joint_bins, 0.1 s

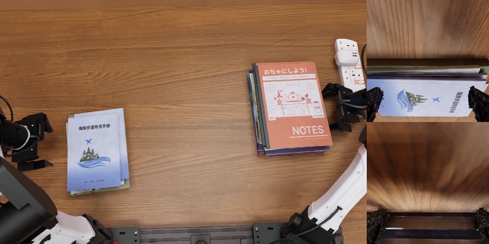R joints -35 139 104 -79 -28 48, 349 -397 14, 0 57 -82, -100 -2 -2, 89. L joints 36 99 71 -69 12 -58, 241 387 101, 3 -24 -97, 99 10 0, 89. Camera 32 35 897, 32 -1 -95, -3 -100 0

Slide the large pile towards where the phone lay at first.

129 129 126 128 123 128 255 128 128 128 128 128 128 255
